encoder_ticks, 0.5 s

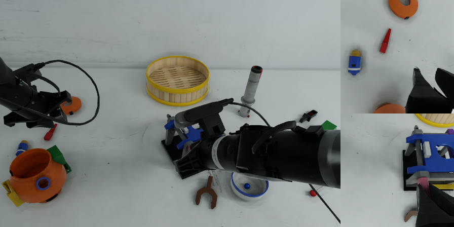R joints 42 98 -55 -47 17 59, 345 -43 101, 59 27 -76, 43 -90 1, 12. L joints 5 105 -74 -19 39 -3, 441 287 103, 43 -16 -89, 27 -92 30, 30. Camera 14 19 515, 74 -1 -67, 0 -100 1
2524,3163,1419,1518,2242,2714,12,2105,3242,1206,1829,2495,2015,30

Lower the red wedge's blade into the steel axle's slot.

2524,3163,1419,1518,2242,2714,8,2147,3275,1208,1903,2451,2198,29
